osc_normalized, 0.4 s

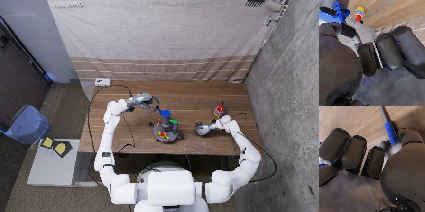R 546 -270 15, 63 11 -77, 17 -98 0, 29, tips -49 -146 231, -48 -181 232, -22 -142 136, 2 -144 130, 17 -149 127. L 540 65 367, -26 -60 -76, 92 -39 0, 18, tips -70 156 212, -70 186 215, -40 150 120, -16 154 117, 1 158 112. Camera -108 40 1402, 54 1 -84, -1 -100 -2

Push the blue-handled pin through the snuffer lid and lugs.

[0.014, 0.008, -0.025, -0.005, -0.006, 0.015, 1.00, 0.034, -0.062, -0.028, 0.025, 0.061, -0.025, 0.000, 0.000, 0.000, 0.000, 0.000, 0.000, 0.000, 0.000, 0.000, 0.000, 0.000, 0.000, 0.000, 0.000, 0.000, 1.00, 0.000, 0.000, 0.000, 0.000, 0.000, 0.000, 0.000, 0.000, 0.000, 0.000, 0.000, 0.000, 0.000, 0.000, 0.000]
